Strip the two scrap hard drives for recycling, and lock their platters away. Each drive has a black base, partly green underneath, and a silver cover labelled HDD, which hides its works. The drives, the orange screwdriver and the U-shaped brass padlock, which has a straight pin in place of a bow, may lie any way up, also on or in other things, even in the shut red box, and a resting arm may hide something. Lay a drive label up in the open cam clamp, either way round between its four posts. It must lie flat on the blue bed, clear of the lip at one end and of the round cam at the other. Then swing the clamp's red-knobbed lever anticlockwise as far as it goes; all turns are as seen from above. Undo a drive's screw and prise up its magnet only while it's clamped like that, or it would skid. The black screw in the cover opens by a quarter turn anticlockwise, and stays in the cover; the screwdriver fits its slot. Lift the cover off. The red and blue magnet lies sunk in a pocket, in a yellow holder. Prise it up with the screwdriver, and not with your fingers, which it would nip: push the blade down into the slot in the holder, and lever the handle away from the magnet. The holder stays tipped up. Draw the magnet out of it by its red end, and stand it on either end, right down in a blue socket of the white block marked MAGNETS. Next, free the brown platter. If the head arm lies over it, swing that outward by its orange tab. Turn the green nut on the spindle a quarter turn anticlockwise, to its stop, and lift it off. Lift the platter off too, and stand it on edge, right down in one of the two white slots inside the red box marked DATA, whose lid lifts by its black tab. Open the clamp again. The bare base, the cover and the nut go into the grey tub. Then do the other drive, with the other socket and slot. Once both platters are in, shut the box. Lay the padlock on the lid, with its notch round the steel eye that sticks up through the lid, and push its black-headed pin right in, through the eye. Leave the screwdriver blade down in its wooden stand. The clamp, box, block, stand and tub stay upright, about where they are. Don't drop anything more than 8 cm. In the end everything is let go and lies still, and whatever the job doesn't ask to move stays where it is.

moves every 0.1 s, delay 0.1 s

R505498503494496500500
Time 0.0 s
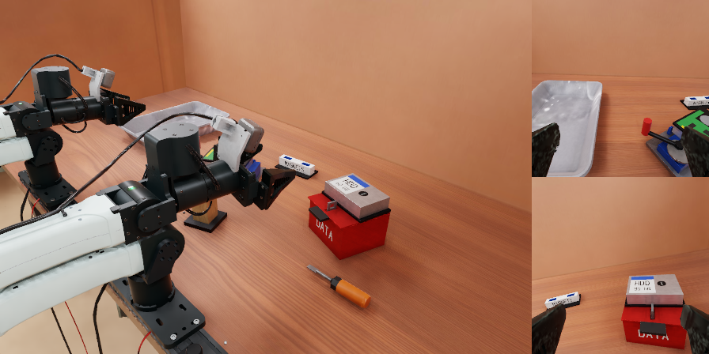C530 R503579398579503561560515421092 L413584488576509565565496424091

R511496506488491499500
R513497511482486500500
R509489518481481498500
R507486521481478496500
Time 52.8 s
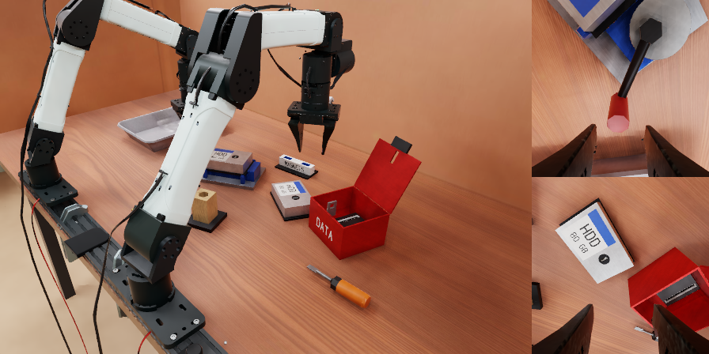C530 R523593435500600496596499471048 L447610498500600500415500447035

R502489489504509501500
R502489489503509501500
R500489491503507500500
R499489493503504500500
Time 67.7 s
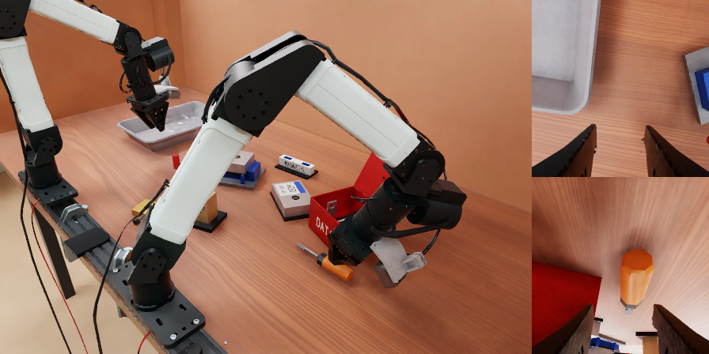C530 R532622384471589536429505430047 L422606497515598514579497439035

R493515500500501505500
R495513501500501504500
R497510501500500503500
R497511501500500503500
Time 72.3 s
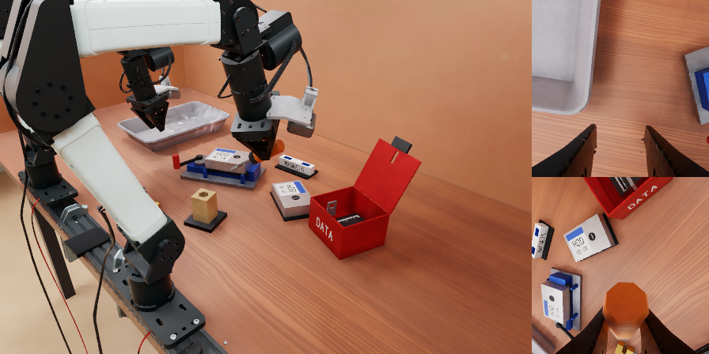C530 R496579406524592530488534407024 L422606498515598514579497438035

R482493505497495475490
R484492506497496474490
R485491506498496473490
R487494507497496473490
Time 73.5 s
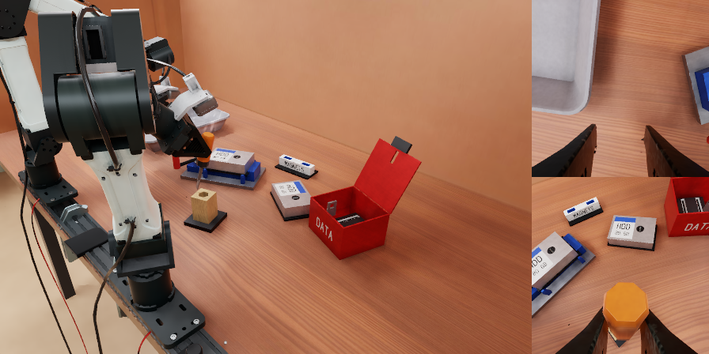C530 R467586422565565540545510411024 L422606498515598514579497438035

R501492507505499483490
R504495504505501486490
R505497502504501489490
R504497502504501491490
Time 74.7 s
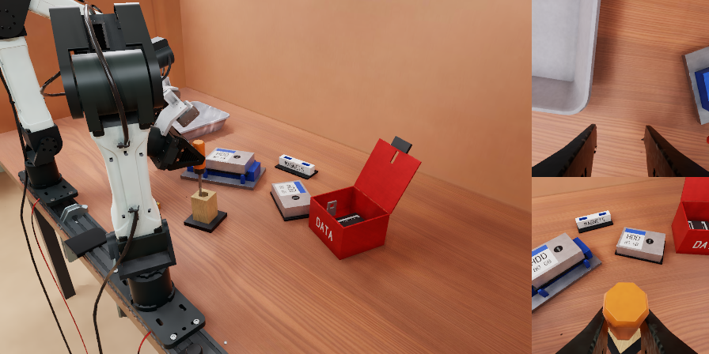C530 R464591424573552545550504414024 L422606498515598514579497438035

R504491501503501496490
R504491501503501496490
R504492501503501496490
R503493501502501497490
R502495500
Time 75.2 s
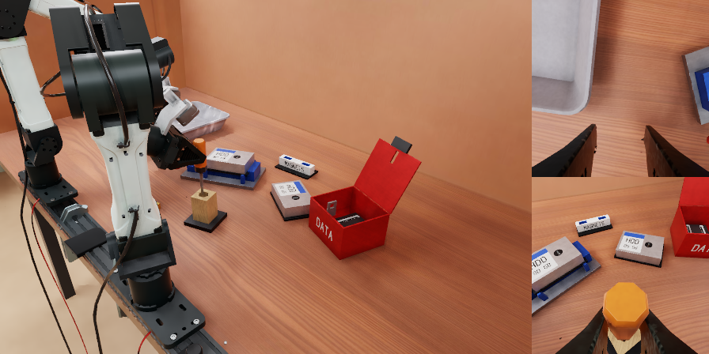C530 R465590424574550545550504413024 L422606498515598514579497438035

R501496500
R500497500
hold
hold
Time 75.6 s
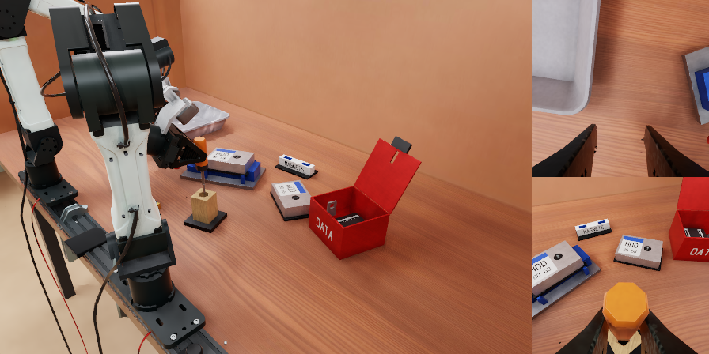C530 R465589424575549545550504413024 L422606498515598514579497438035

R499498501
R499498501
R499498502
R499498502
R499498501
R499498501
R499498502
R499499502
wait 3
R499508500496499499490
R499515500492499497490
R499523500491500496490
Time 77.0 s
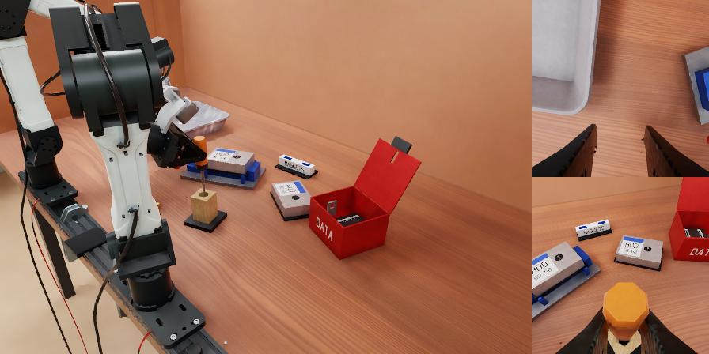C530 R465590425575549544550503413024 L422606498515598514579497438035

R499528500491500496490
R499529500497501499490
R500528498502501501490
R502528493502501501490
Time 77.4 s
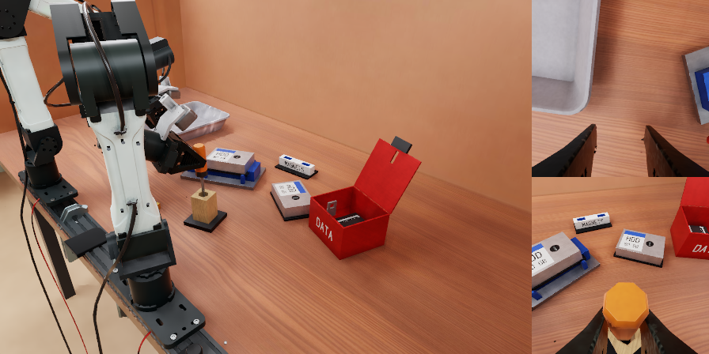C530 R464595427576549544549501413024 L422606498515598514579497438035

R503526491502502501490
R503520492
R503519492
R502519493
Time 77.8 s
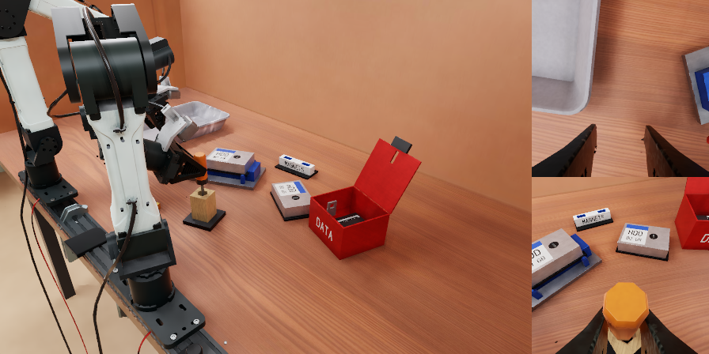C530 R464599426575548545548505413024 L422606498515598514579497438035

R502521493
R503521493
R503520492498500499490
R503516492
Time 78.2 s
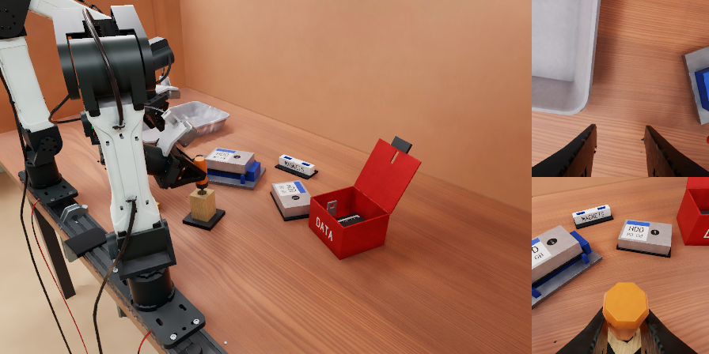C530 R464602427575548545548507413024 L422606498515598514579497438035

R503514491497500498490
R503513492497500498490
R503512492497500498490
R504512492497501498490
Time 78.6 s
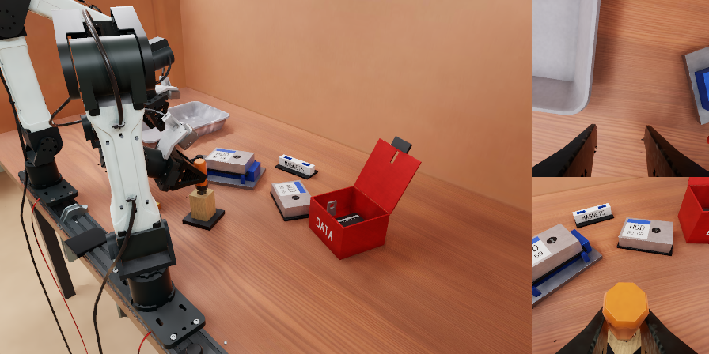C530 R464603426575548545548507413024 L422606498515598514579497438035

R504511492497501498490
R503509493497500499490
R502505495
R502503496
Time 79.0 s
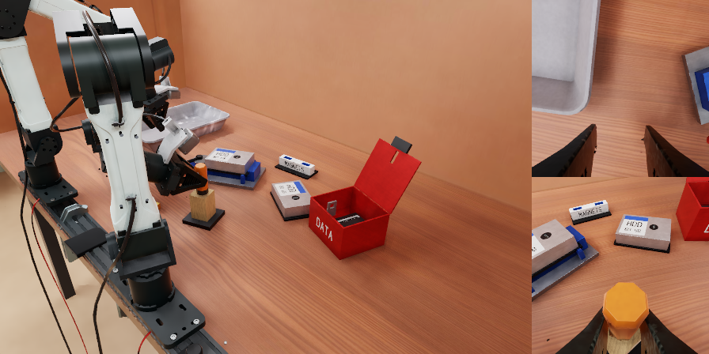C530 R464605425575548545548506413024 L422606498515598514579497438035

R502502497
R502501498
R501501498
R501501498
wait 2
R500501500499500500532
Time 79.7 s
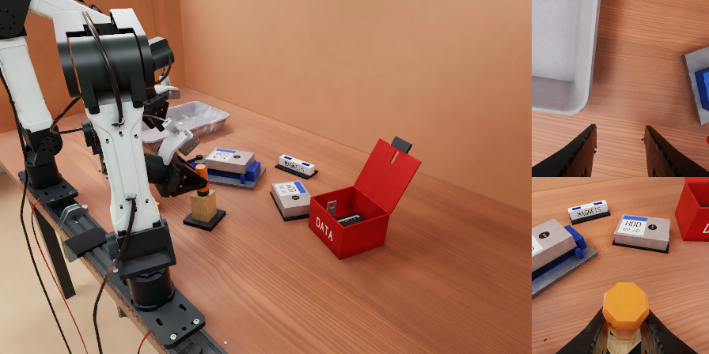C530 R465605425576548544548505413024 L422606498515598514579497438034

R500501500500500500532
R499501501500500501524
hold
R499499502
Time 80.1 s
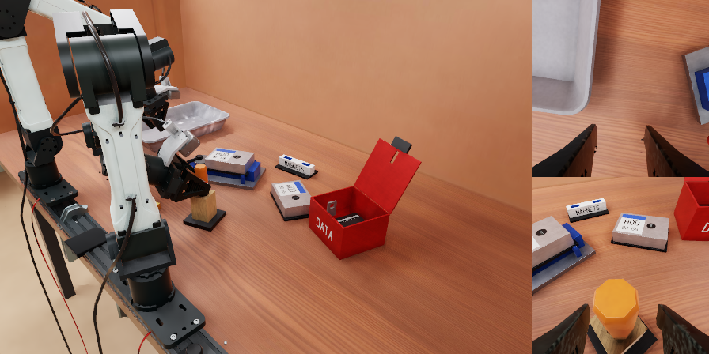C530 R465606424575549544548504413054 L422606498515598514579497438034

R499498502
R499498502
R499498502
R487477500504500502500
R475455498508500504500
R470450504510496508500
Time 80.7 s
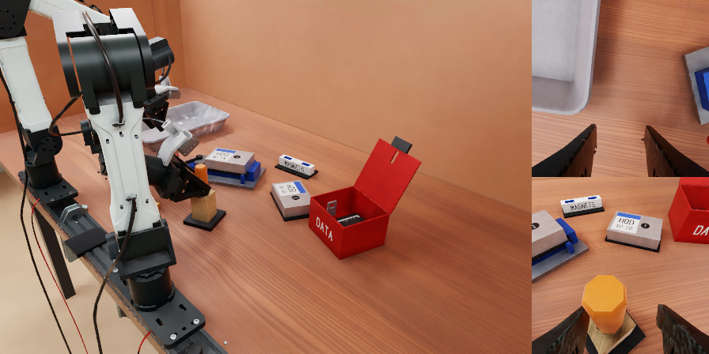C530 R462599421576549543551497414054 L422606498515598514579497438034

R474456507510493510500
R490478501499489506500
R499494498490485502500
R503500499484480500500
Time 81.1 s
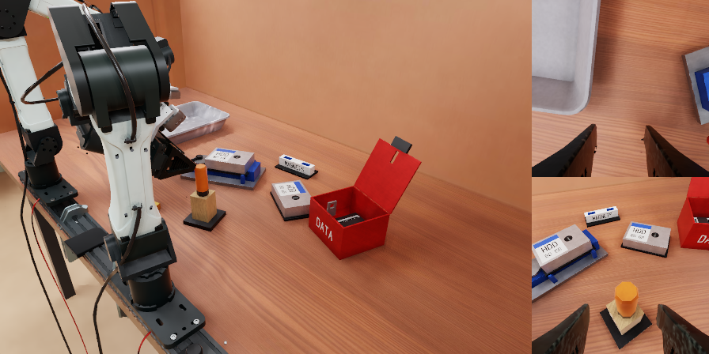C530 R457590423567553552558506419054 L422606498515598514579497438035

R506505497480477497500
R504505499479475497494
R502505500478474496494
R500500504480473497500
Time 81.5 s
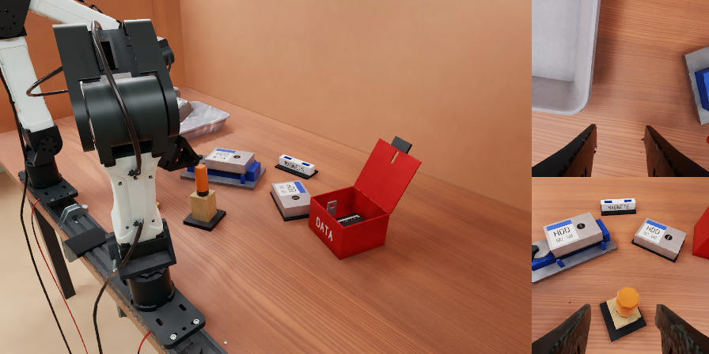C530 R460590423555562556575493434049 L422606498515598514579497438034

R498494507483473498500
R497493508484473499500
R495492509485472500500
R494495510484473501500
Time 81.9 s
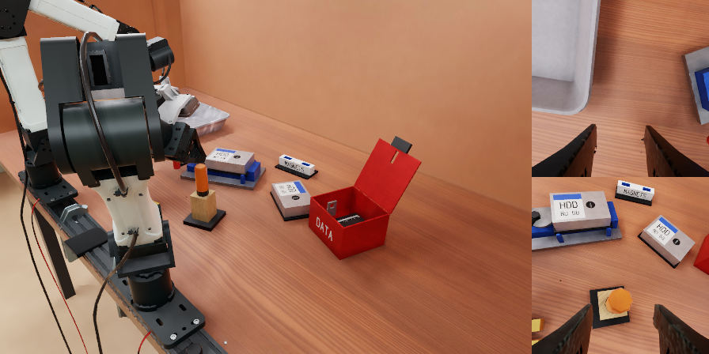C530 R462590423545571554586482451049 L422606498515598514579497438034

R494498510483473501500
R494499510483473501500
R494498510483472502500
R494495510485472503500
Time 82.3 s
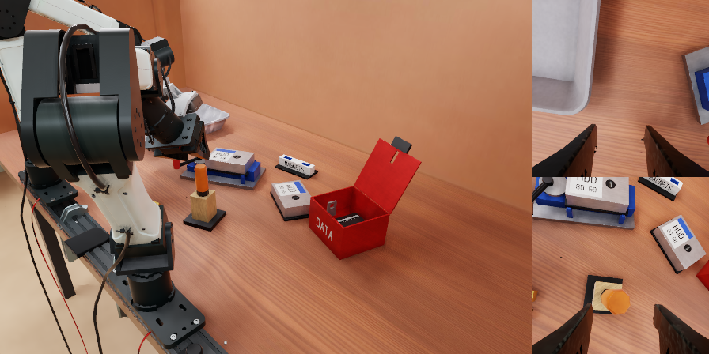C530 R463591424532583546595475479049 L422606498515598514579497438034

R494493511486471503500
R494493510487471504500
R495492510487471504500
R495492511488472504500
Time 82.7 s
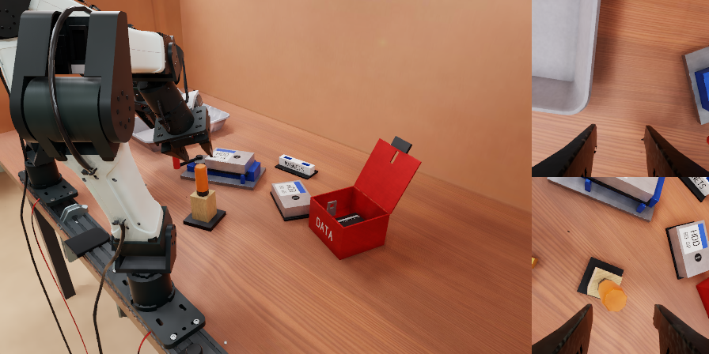C530 R464590424522590537597475503049 L422606498515598514579497438034

R495492512489472504500
R496493511489473504500
R497493511489474504500
R497498509492479504500
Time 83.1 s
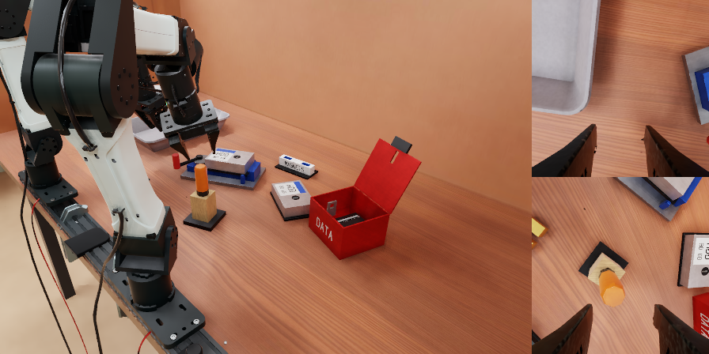C530 R464590425511596524593482531049 L422606498515598514579497438034

R496502508496484504500
R496504504497489504500
R496504504498492503500
R497505504498494503500
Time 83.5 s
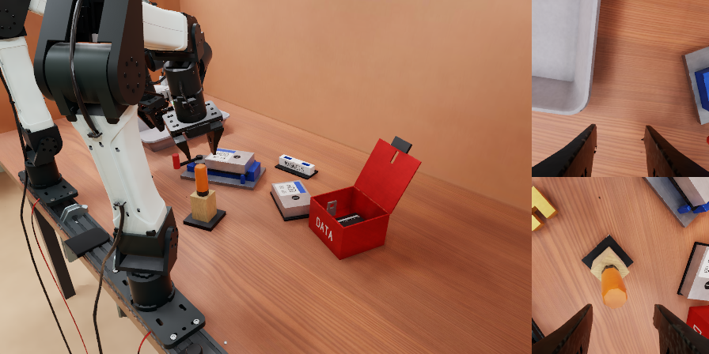C530 R464592425507598519589485544049 L422606498515598514579497438034

R497505503498495503500
R498507502498496504500
R498505502498497504500
R497504502499498503500
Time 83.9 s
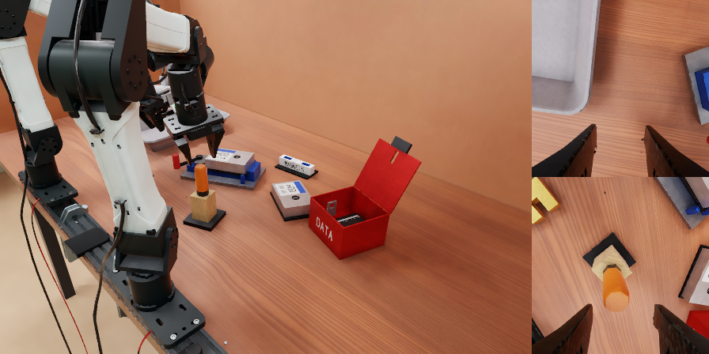C530 R464594425506598516587487548049 L422606498515598514579497438034

R497502503500499503500
R497501502500499503500
R497501502500499503500
R497501502500500503500
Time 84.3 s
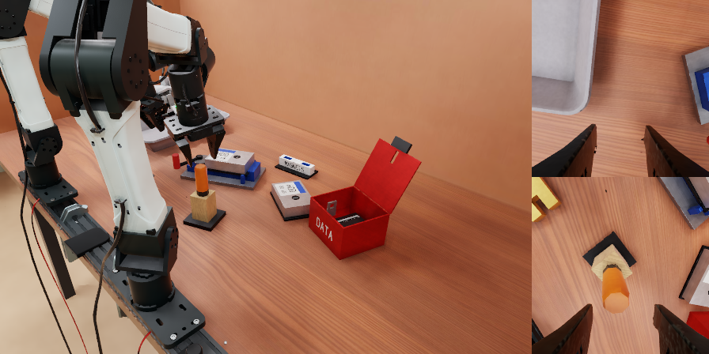C530 R464594425505599516586487549049 L422606498515598514579497438034

R497501502
R498500502
R499500502
R500499502
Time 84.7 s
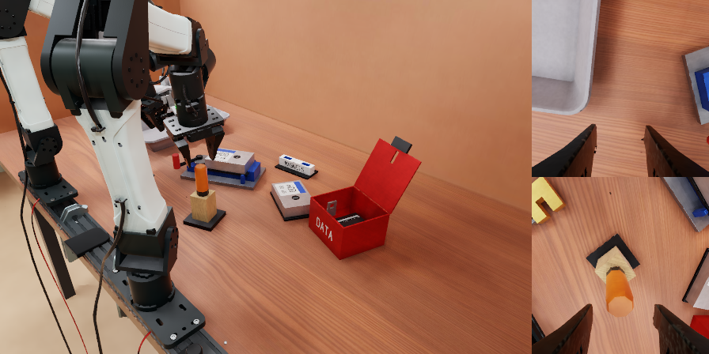C530 R463594425503599515587490549049 L422606498515598514579497438034

R501499502
R501498502
R501498502
R500498502
R500498501
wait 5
R499513500494498500500
R499523499488496500500
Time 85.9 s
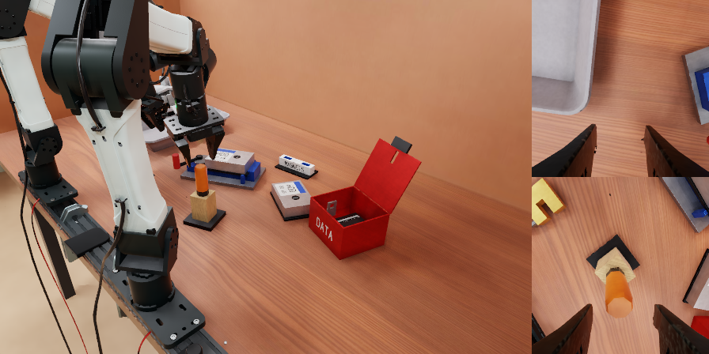C530 R463596426502599513587491549049 L422606498515598514579497438034

R499524499488496499500
R499522496489497499500
R500517496491497499500
R500517496491497499500
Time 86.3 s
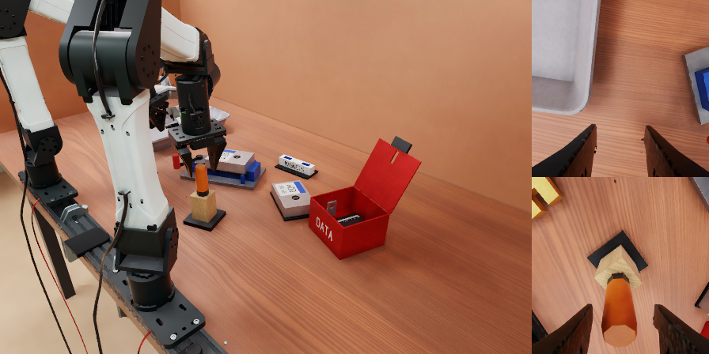C530 R463602426501600503587497549049 L422606498515598514579497438034

R499512497494497499500
R500510498497497499500
R500509498498497498500
R500512497498497498500
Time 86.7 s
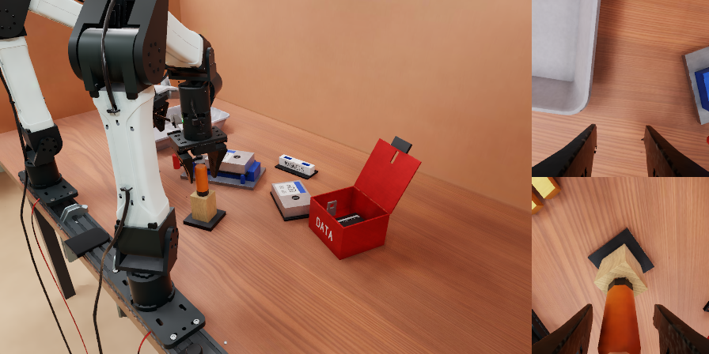C530 R463605426500600500587500549049 L422606498515598514579497438034

R499514496498497498500
R499516493497497498500
R498519489495497499500
R498518488495496499500
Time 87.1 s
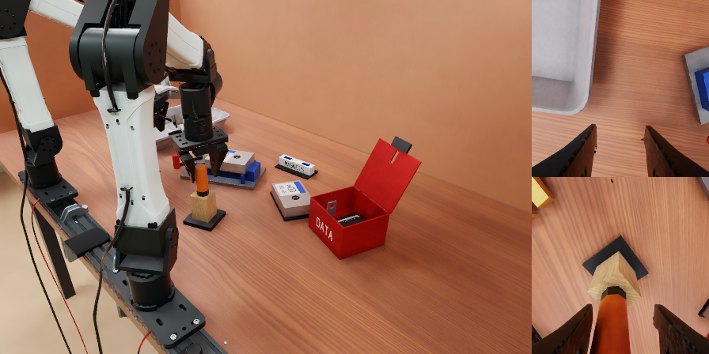C530 R464606428501600503587498549049 L422606498515598514579497438034

R498515488495497499500
R498512488495497499500
R498511489495497499500
R498511489495497499500
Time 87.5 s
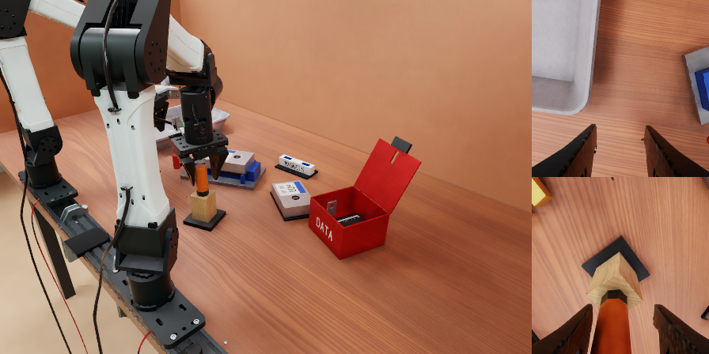C530 R464607428501600502587498549049 L422606498515598514579497438034

R498511489495497498500
R499509491496497499500
R500505495498498499500
R500502497
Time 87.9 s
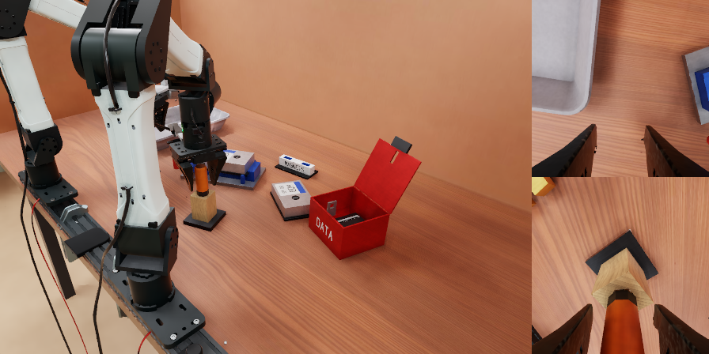C530 R463610425501600498586500551049 L422606498515598514579497438034

hold
hold
hold
hold
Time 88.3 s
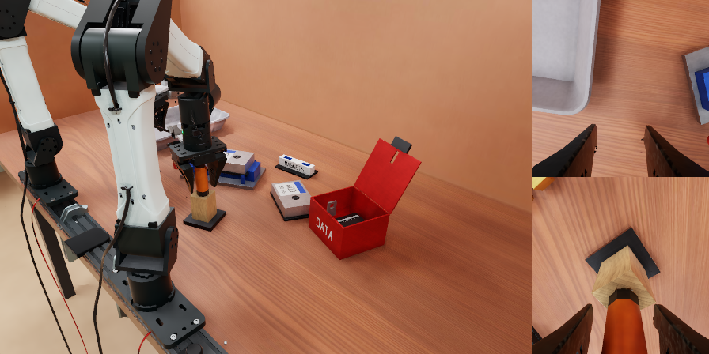C530 R463610425502600498586500552049 L422606498515598514579497438034

R500499501500500500460
R500499501500500500460
R500499501500500500474
R500499501500500500478
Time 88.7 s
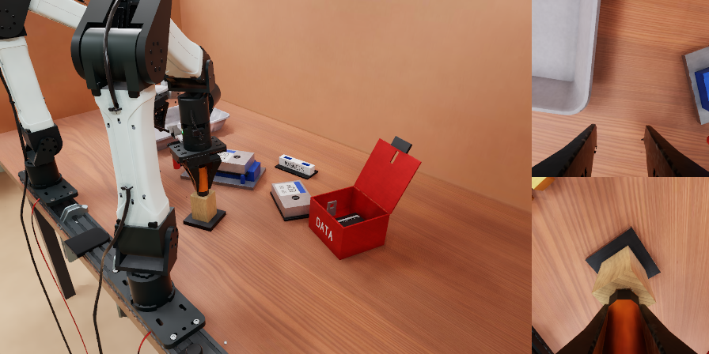C530 R463610425502600498586500552023 L422606498515598514579497438034

R500499501501500500478
R500499501501500500478
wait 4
R501489503504500499490
R501480505509500499490
R501463508509500499490
R501451509508500499490
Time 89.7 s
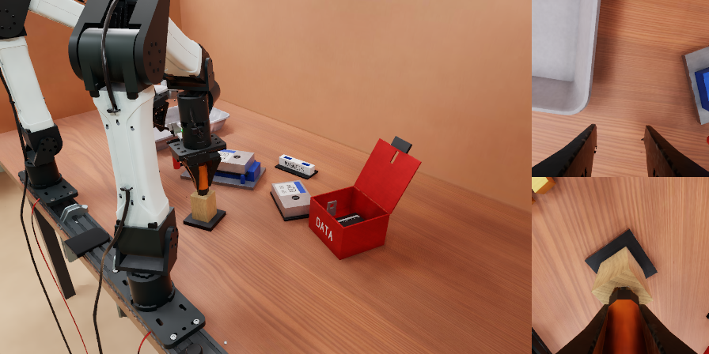C530 R463605425502600502585497552023 L422606498515598514579497438034

R502448509505500499490
R502448509505500499490
R506461518503506500490
R510472528502512501490
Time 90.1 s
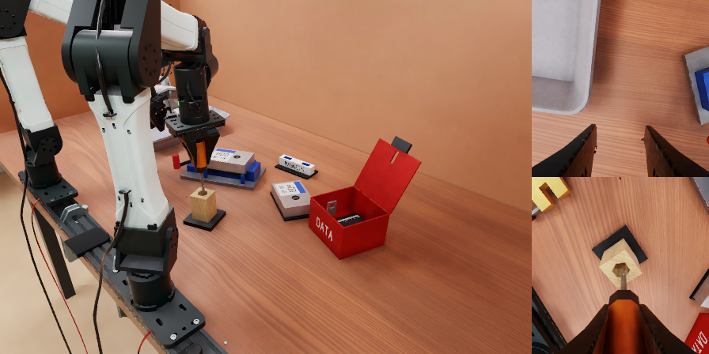C530 R463592426502600502586497552023 L422606498515598514579497438034

R514485539502519502490
R516495542502524502490
R514496530502521502490
R514494531503522502490
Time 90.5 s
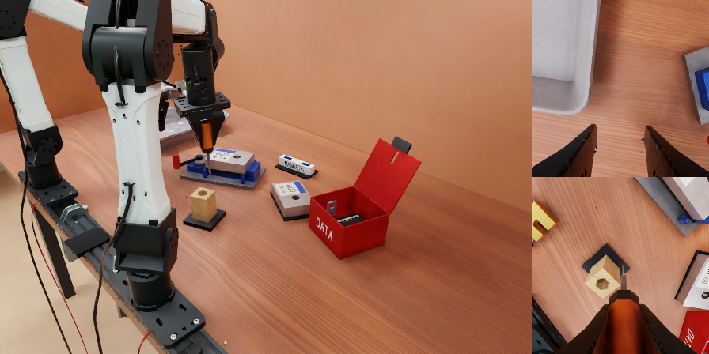C530 R466590439502600503592497538024 L422606498515598514579497438034

R515493536504524502490
R514495531504521502490
R514497531503523503490
R516495535503525503490
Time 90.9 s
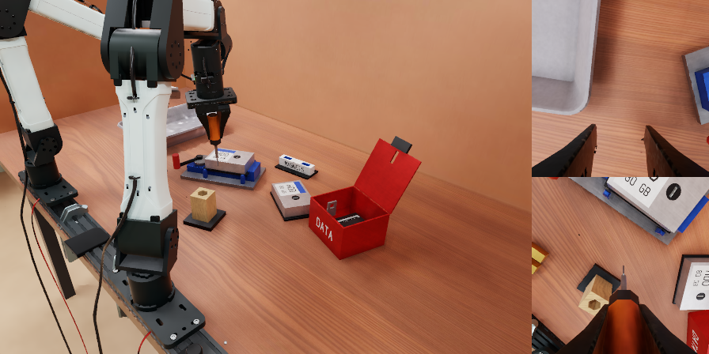C530 R470589449503600505598496519024 L422606498515598514579497438034

R514495531504521502490
R514497531504522503490
R515495535504524503490
R515495531504521503490
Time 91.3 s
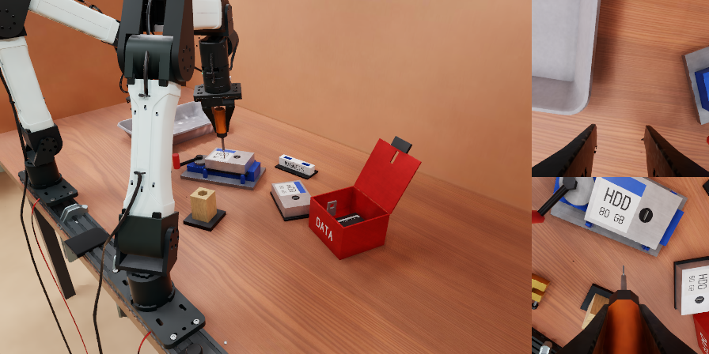C530 R473588459503600508600497503024 L422606498515598514579497438034

R515498529503522503490
R514497527503521503490
R515496529504521502490
R512498519503516502490
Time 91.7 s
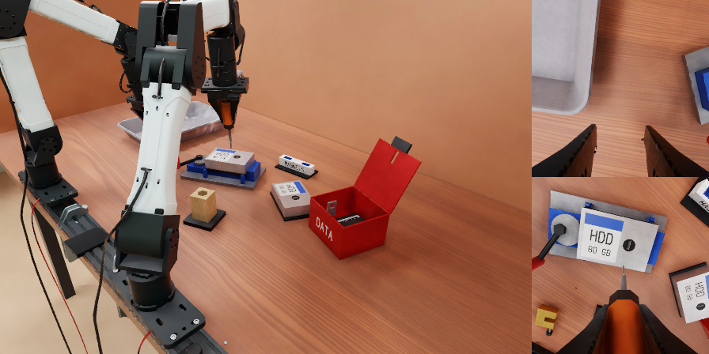C530 R476588468504599510599498485024 L422606498515598514579497438034

R510505511500513502490
R509509506499510502490
R509512506498509502490
R509512505498508502490
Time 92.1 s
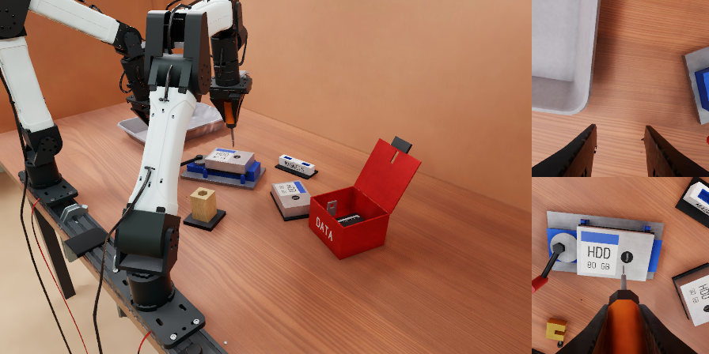C530 R476591470503600508597499478024 L422606498515598514579497438034

R509509505499507501490
R508508504499507501490
R508507504499507501490
R508508504499506501490
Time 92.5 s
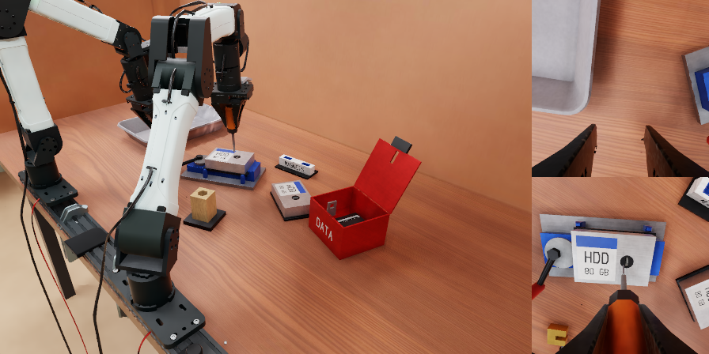C530 R477594472503600506597499475024 L422606498515598514579497438034

R508506503499506501490
R508503502499505501490
R508500502500505501490
R508500502501504501490
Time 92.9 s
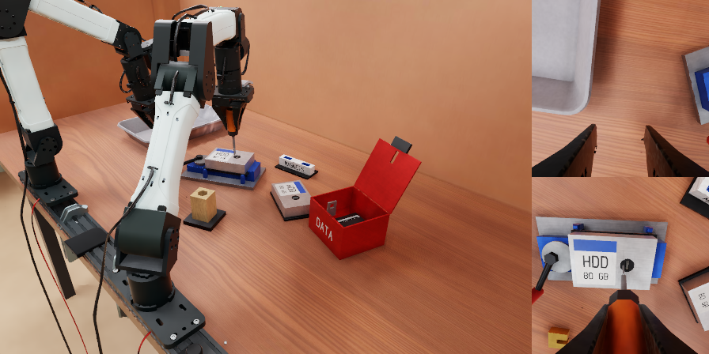C530 R477595472502600505596499473024 L422606498515598514579497438034

R508500502501504501490
R507500501500504501490
R506500501500503500490
R502501501
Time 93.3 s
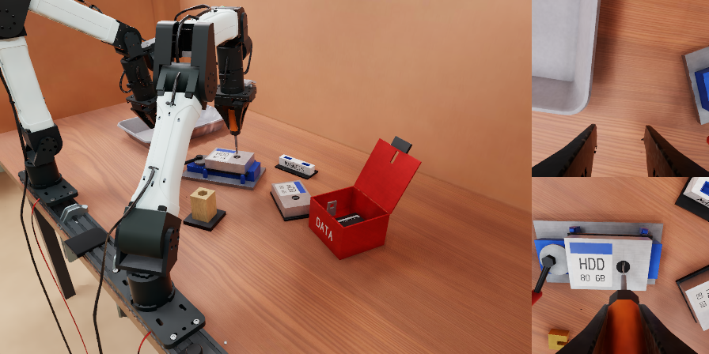C530 R479595472503600505596499471024 L422606498515598514579497438034

hold
hold
hold
R497501501
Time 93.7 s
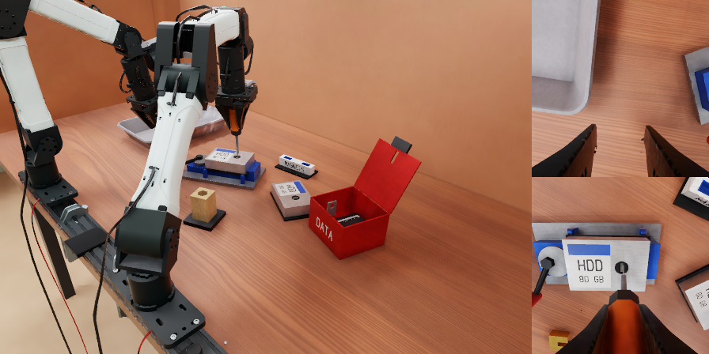C530 R479595472503600505595499470024 L422606498515598514579497438034

R494502502
R495502502
R496501501
R497501500
R497500500
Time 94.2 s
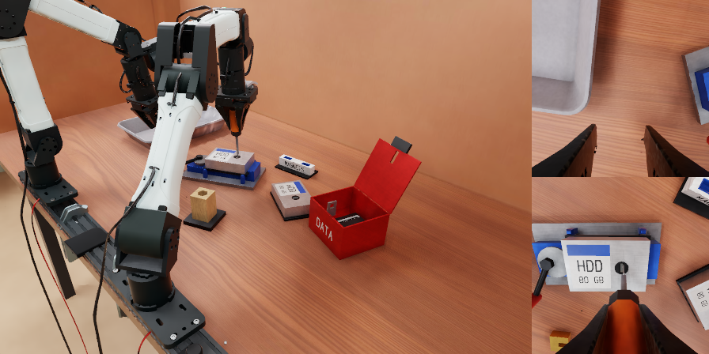C530 R479596472502600504595499469024 L422606498515598514579497438034

R497500500
R497500500
R497500500
R497500500
R497500500
R498500500
R498500500
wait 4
R500502500
R501504501499500500490
R501507500
R500510501498500501490
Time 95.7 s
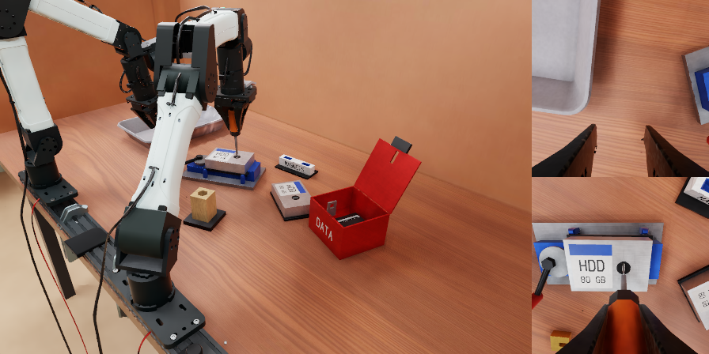C530 R478596473502600504595499469024 L422606498515598514579497438034

R500511500497500501490
R500512500497500501490
R501507501
R501503501
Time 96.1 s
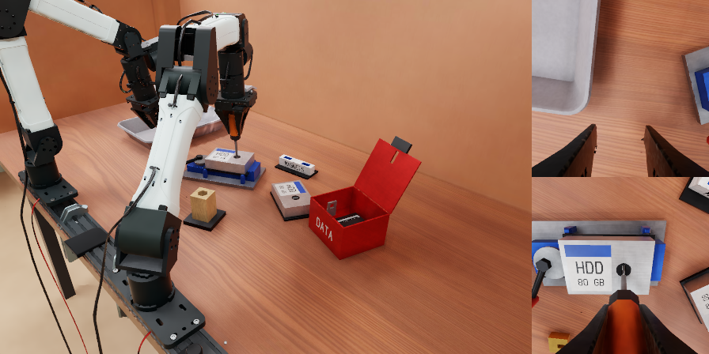C530 R478599472502600502595499469024 L422606498515598514579497438034

R501503502
R501503502
R501503502
R501503501
R501503500
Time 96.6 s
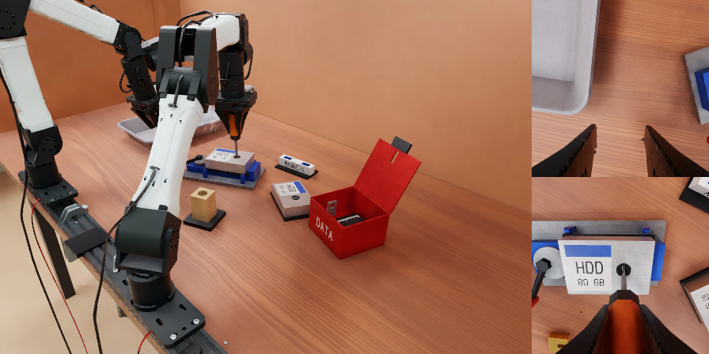C530 R478599472502600502595499469024 L422606498515598514579497438034

R501503500
R500503500
R500503500
R500503500
R500503500
R501503500
R500503500
R500503500499480499490
R500503500499460498490
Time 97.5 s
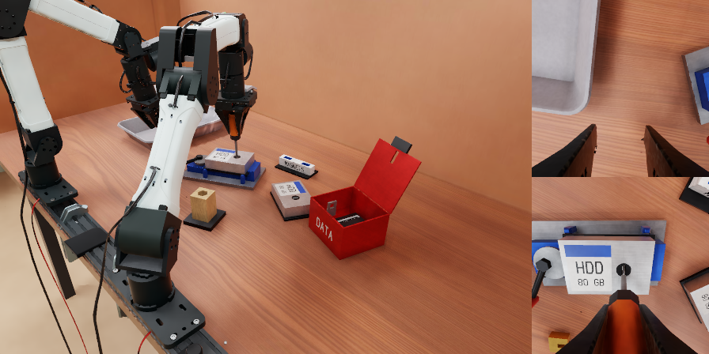C530 R478599473502600502596499472024 L422606498515598514579497438034

R500503500498443498490
R500503499498434497490
R500503500498430497490
R500503499498428497490
